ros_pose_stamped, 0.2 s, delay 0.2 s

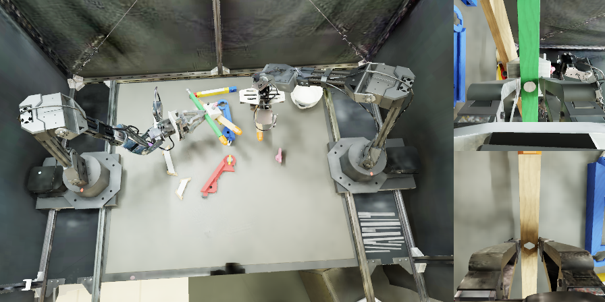R 221 -132 71, -2 5 -100, 2 100 5, 20. L 166 64 153, 49 -87 -5, 3 -4 100, 20. Camera -283 1 1022, 34 -1 -94, -5 -100 -1
right_pose: {position: {x: 0.2210, y: -0.1316, z: 0.0711}, orientation: {x: -0.008, y: -1.000, z: -0.025, w: 0.008}}
right_gripper: {position: 0.0199}
left_pose: {position: {x: 0.1661, y: 0.0643, z: 0.1528}, orientation: {x: 0.702, y: 0.184, z: 0.172, w: 0.667}}
left_gripper: {position: 0.0197}

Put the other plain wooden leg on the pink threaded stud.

right_pose: {position: {x: 0.2172, y: -0.0972, z: 0.1788}, orientation: {x: 0.019, y: -0.989, z: -0.136, w: 0.056}}
right_gripper: {position: 0.0000}
left_pose: {position: {x: 0.1661, y: 0.0643, z: 0.1528}, orientation: {x: 0.701, y: 0.184, z: 0.171, w: 0.668}}
left_gripper: {position: 0.0000}
